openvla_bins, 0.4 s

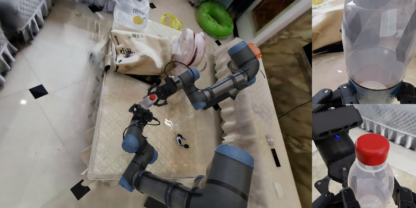R -48 -12 883, -86 52 -3, -51 -85 14, 48. L -72 11 950, 14 -56 82, 86 47 17, 52. Camera 957, 38 -38 -84

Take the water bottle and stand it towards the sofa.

129 127 128 128 128 128 255 128 128 128 128 128 128 35
